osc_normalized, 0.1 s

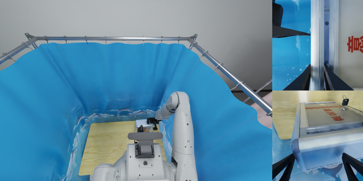R 521 -152 305, 20 28 -94, -11 96 26, 90. L 473 -42 293, 97 -25 -2, -1 5 -100, 24. Camera -42 67 1440, 69 -4 -72, -2 -100 3

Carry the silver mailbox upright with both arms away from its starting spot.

[0.000, 0.093, 0.043, 0.005, -0.003, -0.052, -0.98, 0.013, 0.098, 0.038, -0.006, -0.001, -0.040, 1.00]
